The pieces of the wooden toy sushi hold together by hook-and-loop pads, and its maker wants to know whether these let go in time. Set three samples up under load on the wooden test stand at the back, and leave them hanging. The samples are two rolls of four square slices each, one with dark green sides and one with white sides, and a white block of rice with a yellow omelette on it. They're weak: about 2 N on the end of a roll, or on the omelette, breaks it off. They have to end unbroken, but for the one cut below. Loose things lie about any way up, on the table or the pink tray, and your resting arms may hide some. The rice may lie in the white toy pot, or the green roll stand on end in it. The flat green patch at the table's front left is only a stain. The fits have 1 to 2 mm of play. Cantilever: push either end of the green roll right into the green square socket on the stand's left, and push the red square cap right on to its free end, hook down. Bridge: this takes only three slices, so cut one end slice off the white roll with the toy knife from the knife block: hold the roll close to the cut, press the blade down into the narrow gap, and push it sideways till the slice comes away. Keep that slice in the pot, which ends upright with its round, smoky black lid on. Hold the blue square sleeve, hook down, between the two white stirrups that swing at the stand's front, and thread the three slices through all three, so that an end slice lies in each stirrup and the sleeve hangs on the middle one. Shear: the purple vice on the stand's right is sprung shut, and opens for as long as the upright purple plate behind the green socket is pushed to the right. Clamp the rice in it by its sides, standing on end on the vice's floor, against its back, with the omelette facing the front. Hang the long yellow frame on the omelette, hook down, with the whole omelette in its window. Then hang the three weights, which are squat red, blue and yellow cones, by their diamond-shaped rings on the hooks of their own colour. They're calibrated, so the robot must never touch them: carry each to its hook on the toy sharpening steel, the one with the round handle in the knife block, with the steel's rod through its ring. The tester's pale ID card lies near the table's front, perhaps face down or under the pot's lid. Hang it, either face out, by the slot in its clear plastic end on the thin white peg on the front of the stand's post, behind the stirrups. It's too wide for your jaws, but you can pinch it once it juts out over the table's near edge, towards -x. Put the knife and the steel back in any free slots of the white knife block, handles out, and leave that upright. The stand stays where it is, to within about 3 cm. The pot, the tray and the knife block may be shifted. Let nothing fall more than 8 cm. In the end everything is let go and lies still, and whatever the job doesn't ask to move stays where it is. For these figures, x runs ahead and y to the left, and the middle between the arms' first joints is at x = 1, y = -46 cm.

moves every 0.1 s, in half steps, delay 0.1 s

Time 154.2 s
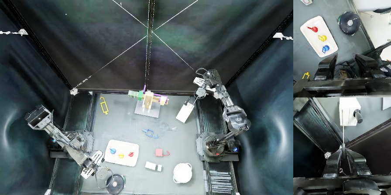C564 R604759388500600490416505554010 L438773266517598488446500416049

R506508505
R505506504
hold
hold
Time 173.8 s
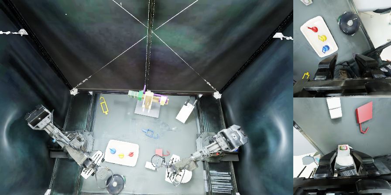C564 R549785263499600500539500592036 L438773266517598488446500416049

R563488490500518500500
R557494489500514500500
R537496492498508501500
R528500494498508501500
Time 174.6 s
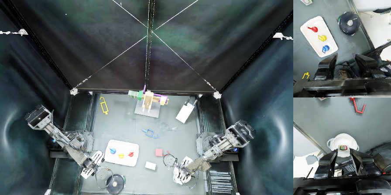C564 R563783260499600500551500586036 L438773266517598488446500416049

R515502496498504501500
R516502495498506501500
R516502495500506500500
R516502495
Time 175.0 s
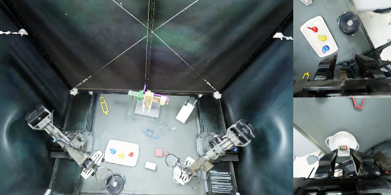C564 R566784260499600499554501584036 L438773266517598488446500416049

R510502497
R506502498
hold
hold
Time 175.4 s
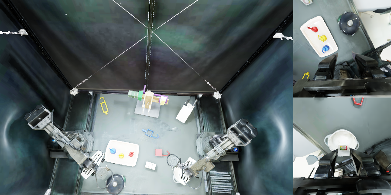C564 R568784259499600500554501584036 L438773266517598488446500416049

hold
R500520500500502503500
R500540500
R498554501
R500556500
R501550502
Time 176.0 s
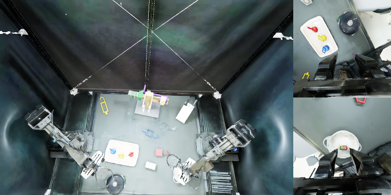C564 R567790259498600499555502584036 L438773266517598488446500416049

R501544502
R501536502
R500530503
R502526503
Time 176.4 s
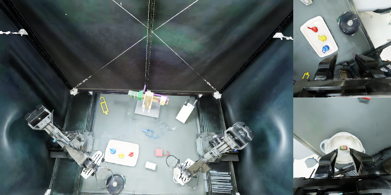C564 R567796259497600499555503584036 L438773266517598488446500416049

R502522503
R502522503
R502522503
R502522503
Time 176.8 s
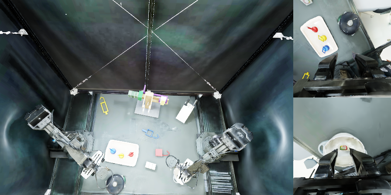C564 R567799259497600499555503584036 L438773266517598488446500416049

R502516503
R502512503
R502508503
R502506503
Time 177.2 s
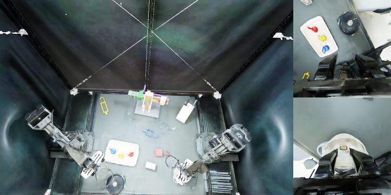C564 R567801259497600499555503584036 L438773266517598488446500416049

R502506503
R502506503
R502506503
R502506503
R502506503
R502506503
R502506503
R502504503
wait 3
R500502500502500499514
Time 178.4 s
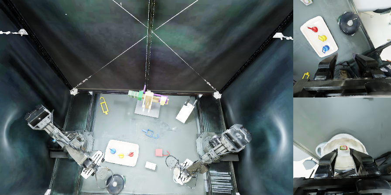C564 R567802259498600499555502584036 L438773266517598488446500416049

R500502500502500499511
R500500500500502500506
hold
hold
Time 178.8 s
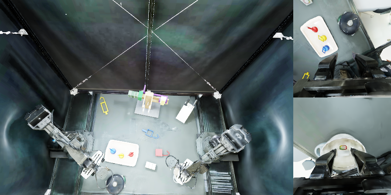C564 R568802259499600500555501583047 L438773266517598488446500416049

hold
R499472498
R499446498
R495420496
R491406492
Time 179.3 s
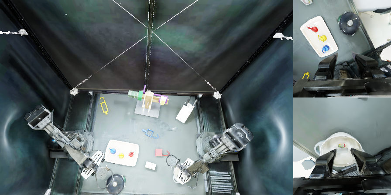C564 R569798260500600501555499583047 L438773266517598488446500416049

R470418490495492506500
R451434489493486510500
R429458489492480516500
R413474491491478522500
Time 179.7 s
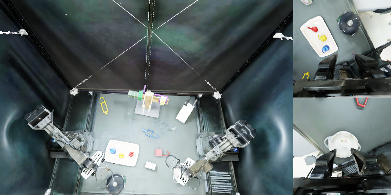C564 R565786259497600499550502587047 L438773266517598488446500416049

R418484492492480519500
R416492492493480520500
R408496492491478522500
R410496491493478520500
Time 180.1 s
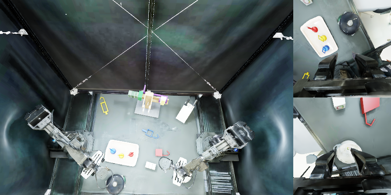C564 R553785257488599494537510592047 L438773266517598488446500416049

R408494492493478520500
R406494489493476523500
R411494490491478522500
R408494492493480523500
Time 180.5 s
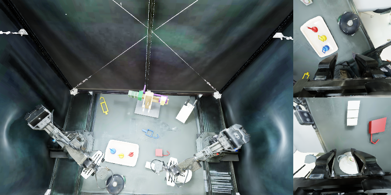C564 R539786256479597488520516597047 L438773266517598488446500416049

R404492490491478524500
R410490491493480523500
R408490492494480525500
R404490490492478526500
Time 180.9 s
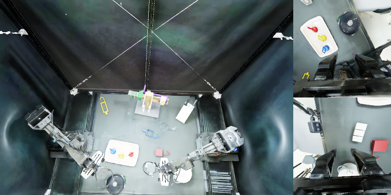C564 R526788254470594481504521598047 L438773266517598488446500416049

R410488491494480525500
R407488491495482526500
R404488490493480528500
R407486491495482526500
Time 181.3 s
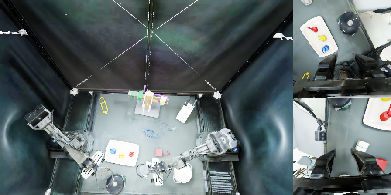C564 R513789252462589474487522597047 L438773266517598488446500416049

R407486493495482526500
R403484491495482529500
R408484492496484528500
R406482492496484528500
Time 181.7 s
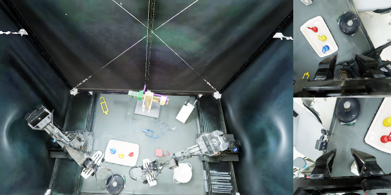C564 R500791250455583468470520593047 L438773266517598488446500416049

R401480493496484531500
R414480493496486528500
R412480494498488527500
R410478494498486530500
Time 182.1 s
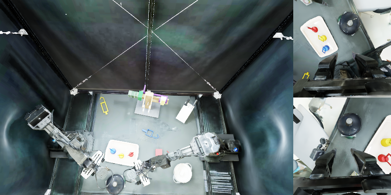C564 R487792248449577462457515589047 L438773266517598488446500416049

R430476498497492522500
R434474500497494522500
R436472499497492522500
R445472497497494520500
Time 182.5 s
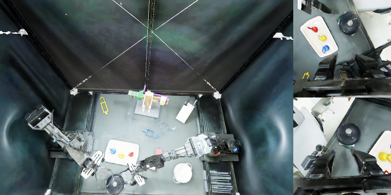C564 R477793246444571457448510585047 L438773266517598488446500416049

R447470500498496517500
R451470502498496517500
R454470502498496517500
R460468503497498515500
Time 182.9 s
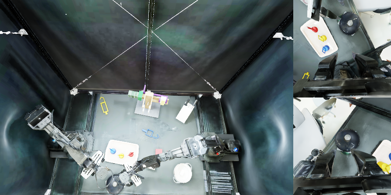C564 R471794245442567455443505582047 L438773266517598488446500416049

R468468504496500511500
R469466506496500511500
R468466504497500512500
R465468504498498514500
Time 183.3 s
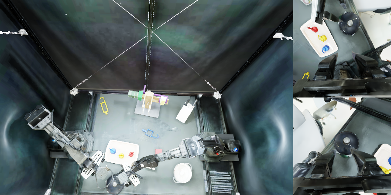C564 R468794244440565453441504581047 L438773266517598488446500416049

R465468504498498514500
R469466506499500511500
R475464507497502510500
R479464509496502508500
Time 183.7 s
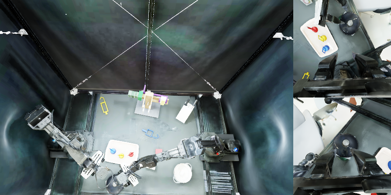C564 R466794244439564452439502579047 L438773266517598488446500416049

R482466506498502507500
R483464508498502507500
R483466508498502507500
R483466508498502507500
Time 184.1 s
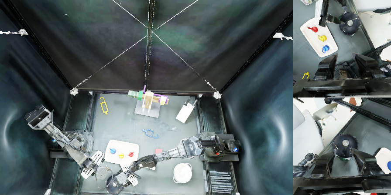C564 R466794244439563452439501579047 L438773266517598488446500416049

R483466508498502507500
R483466508496502508500
R483466508495502506500
R483466508498504507500
R483468508498504507500
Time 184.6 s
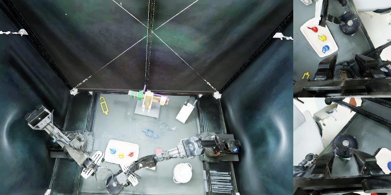C564 R465794244439563452439501579047 L438773266517598488446500416049

R483466508498502507500
R484466505498502507500
R486468505498502507500
R485466507496502505500
R482470503496502505500
R478474504498502507500
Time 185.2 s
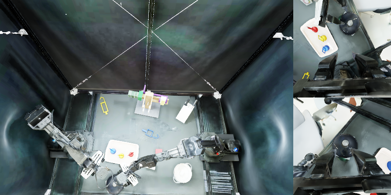C564 R465794244439563452439501579047 L438773266517598488446500416049

R475476504496502508500
R474476502496502508500
R474476502496502508500
R474474502498502507500
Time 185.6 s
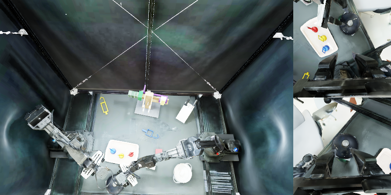C564 R464796243439563452439502579047 L438773266517598488446500416049

R474474502499502508500
R474474502499500508500
R478470501496500508500
R482468503498500507500
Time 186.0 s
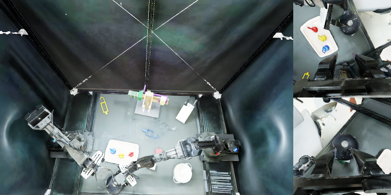C564 R463798243439563452439501579047 L438773266517598488446500416049

R482464503498502507500
R484466505498502507500
R482464503496502508500
R482464503496502508500
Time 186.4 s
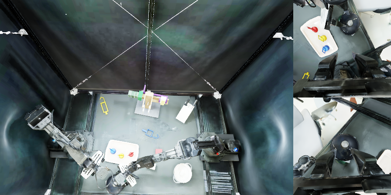C564 R463798243440563452439501579047 L438773266517598488446500416049

R484464505496502508500
R484464505498502507500
R485466507498502507500
R484466505498502507500
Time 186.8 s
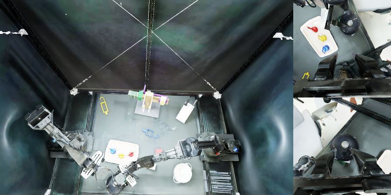C564 R463798243439563452439501579047 L438773266517598488446500416049

R484464505498502507500
R484464505498502507500
R484464505498502507500
R484464505496502508500
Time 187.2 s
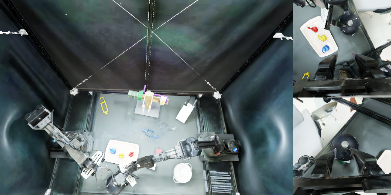C564 R463798243439563452438501579047 L438773266517598488446500416049

R482464503496502508500
R484464505498502507500
R484466505498502507500
R484464505498502507500
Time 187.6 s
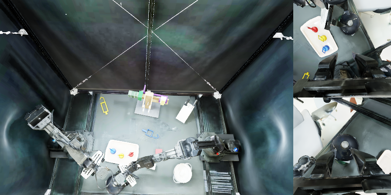C564 R462798243439563452438501579047 L438773266517598488446500416049

R484464505498502507500
R484464505498502507500
R485464504496502508500
R484462502495502506500
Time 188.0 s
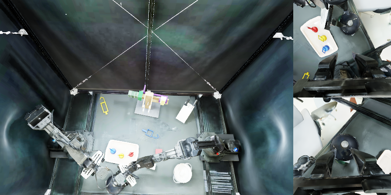C564 R463798243439563452438501579047 L438773266517598488446500416049

R484464505496502505500
R484464505498502507500
R484464505498502507500
R484466505498502507500
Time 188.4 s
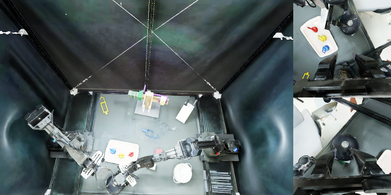C564 R463798243440563452438501579047 L438773266517598488446500416049

R484466505496502508500
R484464505496502508500
R484466505498502507500
R485466507498502507500
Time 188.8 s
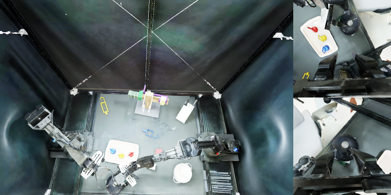C564 R462798243439563451438501579047 L438773266517598488446500416049

R485466507498502507500
R485466507498502507500
R485466507498502507500
R485466507498502507500
R485466507498502507500
R485466507498502507500
R485466507498502507500
R485466507498502507500
R485466507498502507500
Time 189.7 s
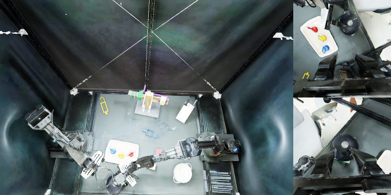C564 R462798243439563452438501579047 L438773266517598488446500416049

R488472504498502504500
R493476500
R496480498
R498482497
